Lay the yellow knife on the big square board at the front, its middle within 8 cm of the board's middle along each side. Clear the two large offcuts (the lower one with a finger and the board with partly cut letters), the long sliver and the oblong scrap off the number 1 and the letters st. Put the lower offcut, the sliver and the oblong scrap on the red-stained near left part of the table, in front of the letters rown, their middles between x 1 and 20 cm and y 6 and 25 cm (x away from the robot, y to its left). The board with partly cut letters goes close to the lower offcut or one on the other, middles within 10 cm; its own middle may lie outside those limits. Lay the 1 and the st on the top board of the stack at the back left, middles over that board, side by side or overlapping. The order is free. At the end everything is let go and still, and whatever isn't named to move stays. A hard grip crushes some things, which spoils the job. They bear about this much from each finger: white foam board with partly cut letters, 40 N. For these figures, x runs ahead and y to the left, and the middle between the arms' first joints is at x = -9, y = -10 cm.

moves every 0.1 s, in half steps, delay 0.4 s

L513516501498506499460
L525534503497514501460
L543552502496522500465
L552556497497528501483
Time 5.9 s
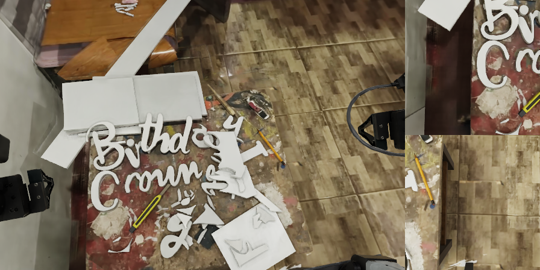C565 R591626315490588547598501518098 L417626282493588548598498519098

L557556495499532502492
L542538495501524503500
L544540496500526500500
L548544500502528501500
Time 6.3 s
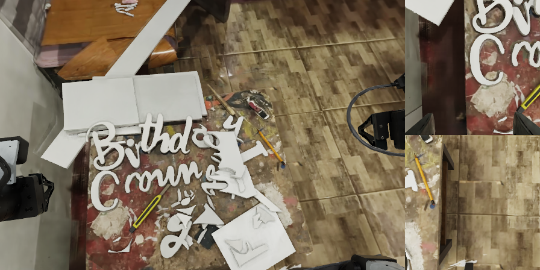C565 R591626315490588547598501518098 L423635284497590544599498510043

L558558498500532500500
L547542498501526498500
L548542496499526497500
L553546500501530498500
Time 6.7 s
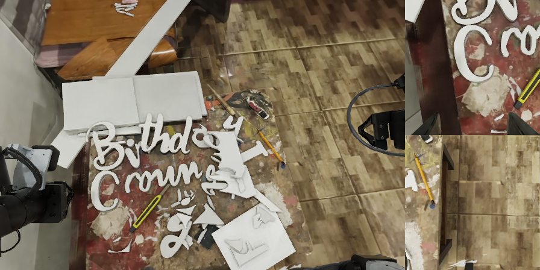C565 R591626315490588547598501518098 L429644284502590543600499497043

L562558500499534497500
L547544498499526497500
L547544498499526497500
L553550500499528497500
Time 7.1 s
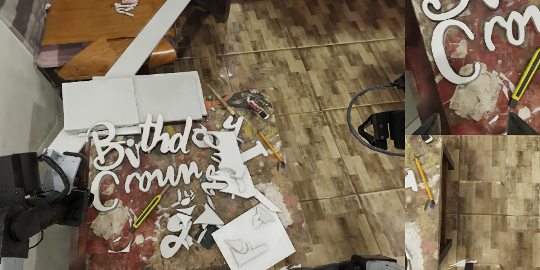C565 R591626315490588547598501518098 L437654284507591540599499483043

L561562497495534496500
L548550496495526496500
L547554498495526497500
L553558500495528496500
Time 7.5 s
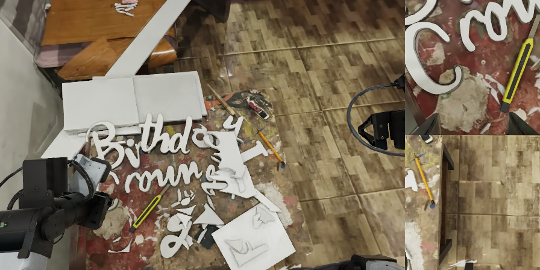C565 R591626315490588547598501518098 L444662285512592538595500470043

L560570499493530497500
L546556495493524497500
L538552493495522497500
L530550496497520497500
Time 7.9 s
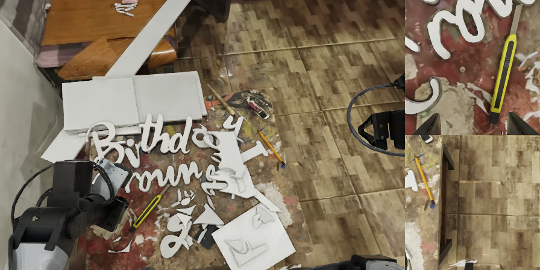C565 R591626315490588547598501518098 L451672286517592534590499457043

L529552494495518496500
L527548490494516495500
L525538494495514496500
L520526494497512497500
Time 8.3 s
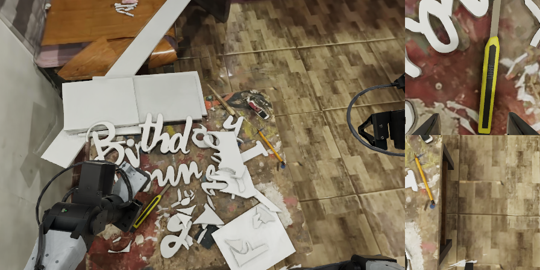C565 R591626315490588547598501518098 L457681286520593530585499448043

L516522494499510497500
L511520494498506499500
L510522493
L507522494499502502500
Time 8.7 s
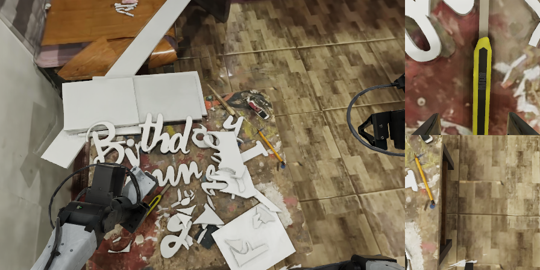C565 R591626315490588547598501518098 L460688286521594527582498443043

L504522495
L503522495500500504500
L501516494
L501510494
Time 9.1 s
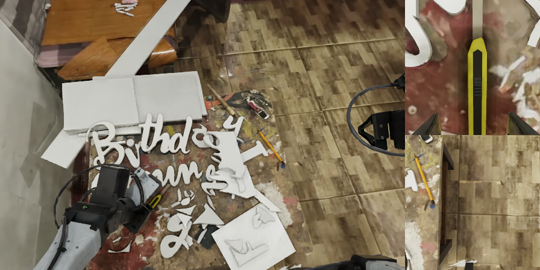C565 R591626315490588547598501518098 L461691286522594527581498441043

L501506498
L501504498
L501504498
L501504498
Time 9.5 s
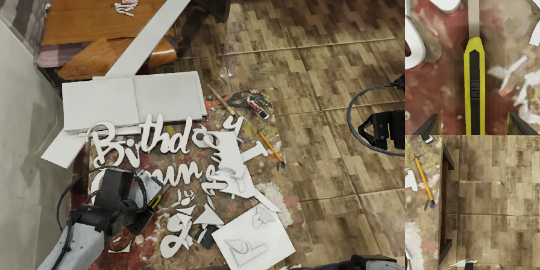C565 R591626315490588547598501518098 L461693285520594527580500441043

L501504498
L501504498
L501504498
L501504498
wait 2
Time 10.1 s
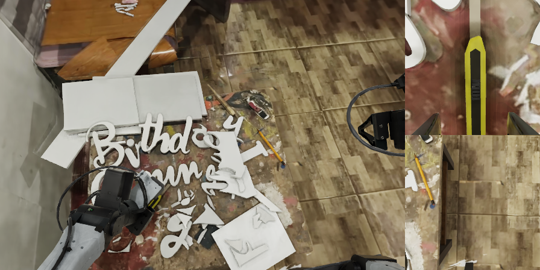C565 R591626315490588547598501518098 L461693285520594527581500441043

hold
hold
L504508502500502500500
L509516504500504500500
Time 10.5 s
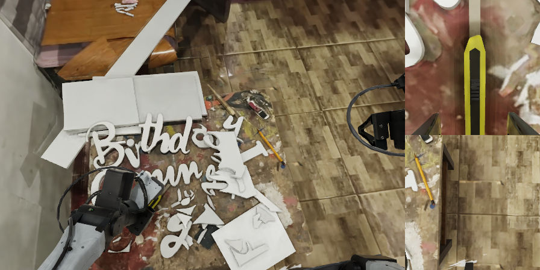C565 R591626315490588547598501518098 L461693285520594527581500441043

L506522501
L503522499
L499518497
L498514499
L498514499
L500516500
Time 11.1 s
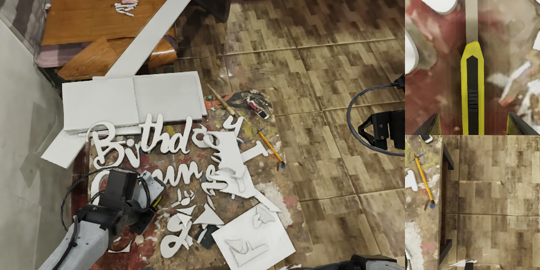C565 R591626315490588547598501518098 L462696286520594527580500440043

L498516499
L499510497
L499504497
hold
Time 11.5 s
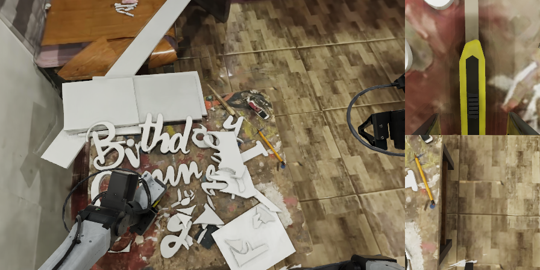C565 R591626315490588547598501518098 L462699286520594527580500440043

L499504497
L499504497
L499504497
L499504497
